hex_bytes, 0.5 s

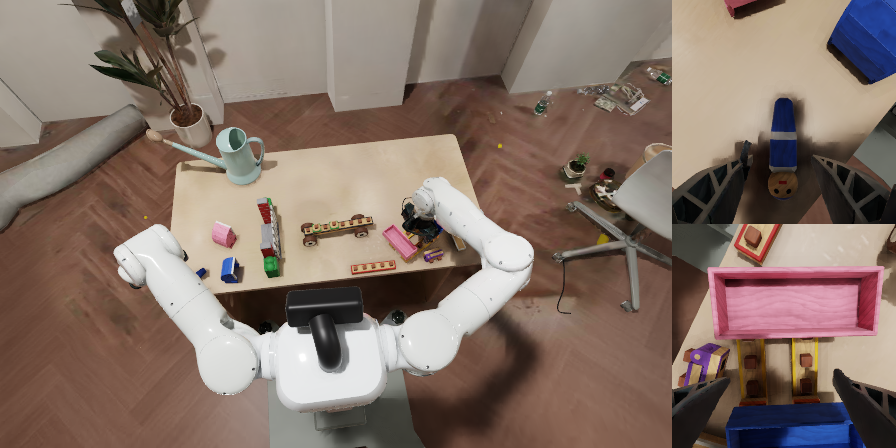R 262 1210 605, -1 100 1, -59 -2 80, 81. L -537 1255 455, 18 97 19, 73 0 -68, 47. Camera 1304, -2 89 46, 100 2 0

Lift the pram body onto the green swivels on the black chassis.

7FE80182B80E7FA7C1000800800800800800800716
